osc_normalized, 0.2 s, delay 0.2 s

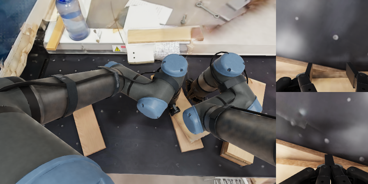R 452 -203 39, 15 15 -98, -87 -44 -21, 0. L 404 -102 35, 2 -4 -100, 89 46 0, 57. Camera 73 1 752, 49 3 -87, 4 -100 -2

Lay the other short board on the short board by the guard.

[-0.001, 0.004, 0.150, 0.000, 0.000, 0.000, 1.00, -0.001, 0.001, 0.151, 0.000, 0.000, 0.000, -0.32]
